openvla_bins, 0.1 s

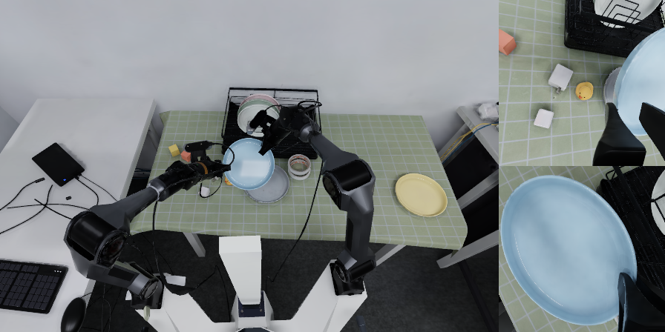R 55 -75 983, -32 32 89, 52 -73 45, 5. L -106 5 935, 32 -8 94, 94 -9 -33, 29. Camera 978, -3 -55 -83

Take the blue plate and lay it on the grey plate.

128 128 128 128 128 128 0 130 127 133 128 128 128 71
